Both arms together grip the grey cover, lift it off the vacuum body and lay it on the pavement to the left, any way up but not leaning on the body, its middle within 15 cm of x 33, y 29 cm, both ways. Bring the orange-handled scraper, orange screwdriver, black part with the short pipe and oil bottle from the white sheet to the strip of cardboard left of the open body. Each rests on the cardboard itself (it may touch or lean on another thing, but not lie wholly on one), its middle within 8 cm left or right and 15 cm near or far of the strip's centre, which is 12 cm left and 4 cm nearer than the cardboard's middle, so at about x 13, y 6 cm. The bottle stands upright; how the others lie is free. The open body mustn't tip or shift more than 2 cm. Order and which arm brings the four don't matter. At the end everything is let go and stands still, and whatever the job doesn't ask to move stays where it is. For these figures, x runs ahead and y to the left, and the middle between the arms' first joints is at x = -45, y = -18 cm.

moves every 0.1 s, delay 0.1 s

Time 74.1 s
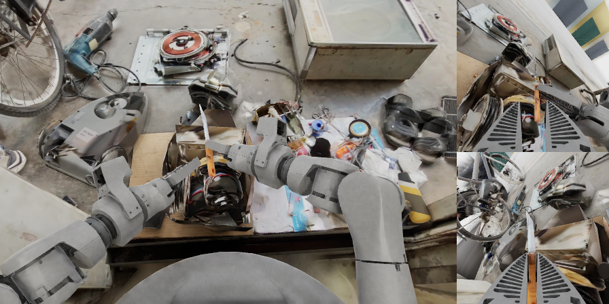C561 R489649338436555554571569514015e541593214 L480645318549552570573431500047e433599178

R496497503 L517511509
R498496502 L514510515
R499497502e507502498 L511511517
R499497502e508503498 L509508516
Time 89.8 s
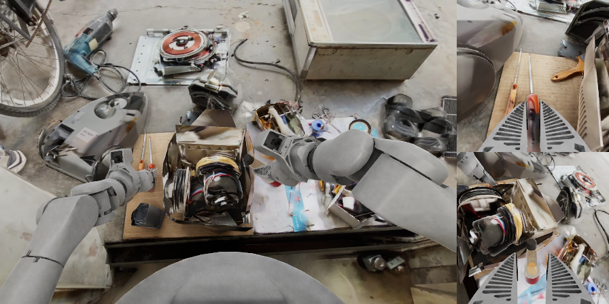C561 R524654331473584546546469583060e594579226 L436702342507581558598484509024e419587222

R500498503 L502506501501501501516
R500498502 L503502501501501501516
R500498502 L503501499500501500514
R500498502 L502502497
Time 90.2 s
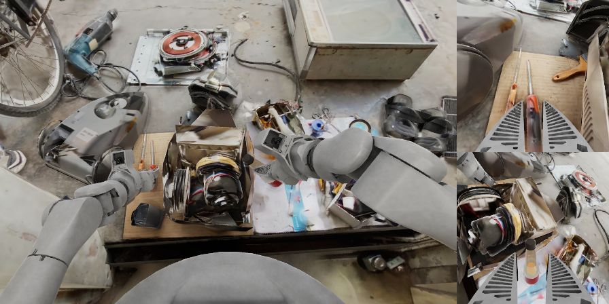C561 R524654331473584546546469583060e593579226 L436703343507580559598485509036e420586223

L502502497
L502502497
L501502498
hold
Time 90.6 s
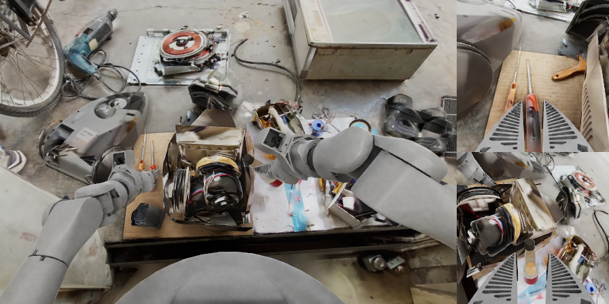C561 R524654332473584546546469583060e593578227 L436704342508581559598484509037e420586223

hold
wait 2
R498511503 L500489500
R496522506 L500477500
R493531509500501500496 L495458503502498501500
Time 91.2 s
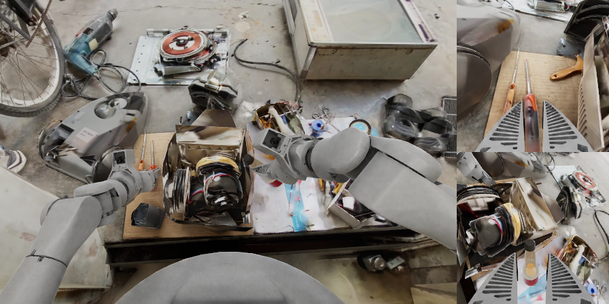C561 R523656332473584546546469583060e592579227 L437701342508581559599485508037e419587221

R492536511 L492445504504496503500
R491533511 L487438508507495505500
R491527511 L484438511509494506500
R493518510 L482437513510493506500
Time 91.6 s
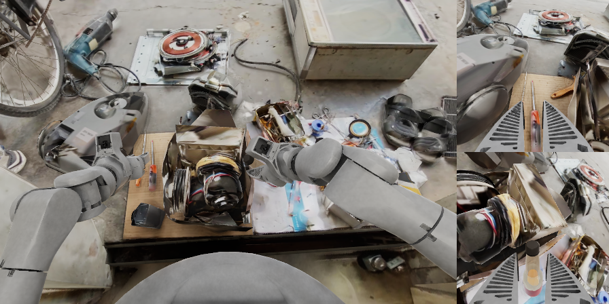C561 R520670337473584546546469583056e585582228 L431678346499576565599491513037e417590213

R495512508 L483436513510492506500
R498506505501500500460 L481436513510492506500e511507492
R499501503501500500460 L479437514511493507500
R500500501500500500465 L473439514510492506500
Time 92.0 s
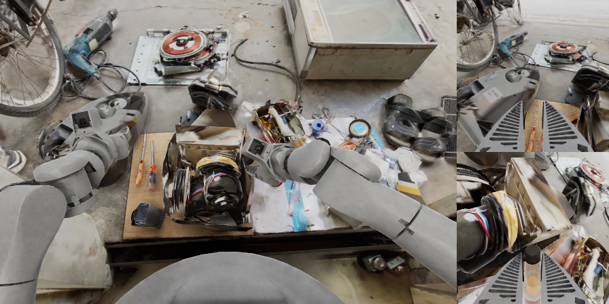C561 R518674339473584547546469583031e582583229 L422652352484565574597498523037e420592209

R501501500500500500474 L467440513509490504500
R501501500500501500474 L461439514508489504507
R501501500500501500474 L460440514508489503507
L459441514508489503507
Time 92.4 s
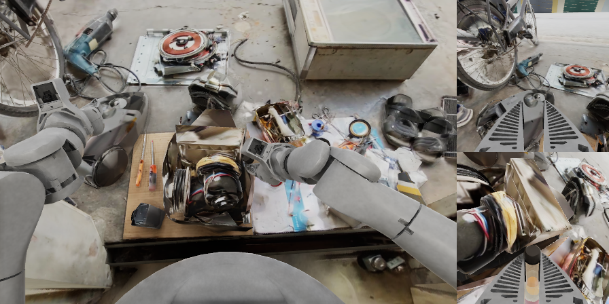C561 R518674339473584547546468583027e581583229 L408629357469555578593501536041e422592211

L460443514508489503500
L466451512507491503500
L471458510506493502500
L479470507504495501500e506497511
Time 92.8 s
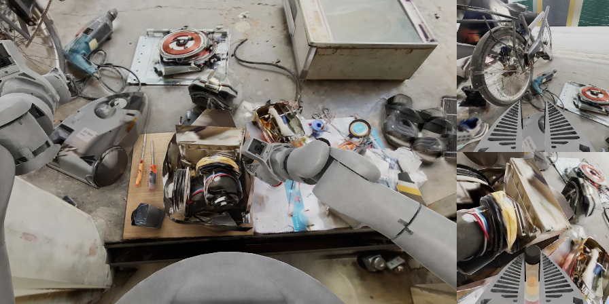C561 R518674339473584547546468583027e581583229 L394609361457546578588501548045e422590217

L486480505503496501500e507499508
L498492503
L499496501
L498497501
